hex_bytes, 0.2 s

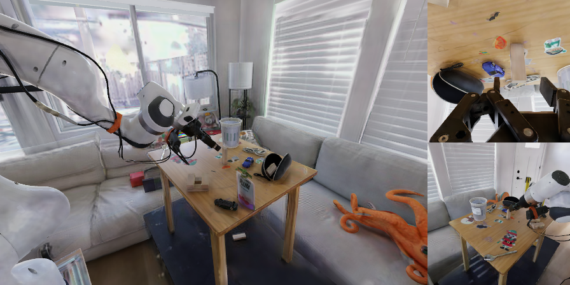R -1 303 691, 66 71 24, -35 0 94, 59. Camera 402, -1 39 92, 100 2 0

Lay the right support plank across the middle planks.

8057FD802800800800577
